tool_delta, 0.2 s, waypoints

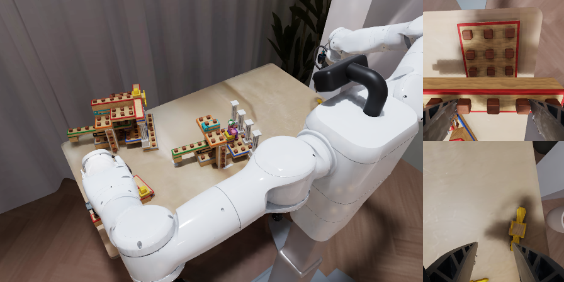R 489 830 1143, -8 97 22, 91 -2 42, 39. L -303 843 547, -14 96 23, -85 0 -53, 77. Camera 957, 0 71 70, 100 0 0

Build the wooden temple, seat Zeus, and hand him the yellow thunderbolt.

R494531510498501511501 L501509508500501498459
